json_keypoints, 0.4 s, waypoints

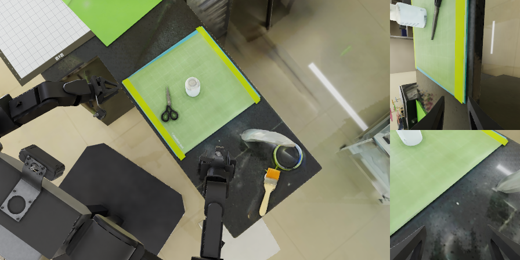R 372 -298 55, 66 33 -68, 45 -89 0, 70. L 377 121 42, 65 -52 -55, -54 19 -82, 27. Camera 210 -319 1288, 15 10 -98, 54 -84 0
{"right": {"points": [292.8, -337.8, 136.5, 351.3, -257.9, 55.1, 391.8, -338.7, 55.1]}, "left": {"points": [298.9, 183.4, 108.2, 364.2, 125.1, 22.9, 389.5, 116.1, 61.2]}}

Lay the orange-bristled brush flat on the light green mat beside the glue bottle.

{"right": {"points": [274.8, -429.8, 132.1, 339.9, -357.3, 50.0, 371.7, -436.7, 49.7]}, "left": {"points": [298.9, 183.2, 108.2, 363.9, 124.9, 22.5, 389.6, 115.7, 61.6]}}
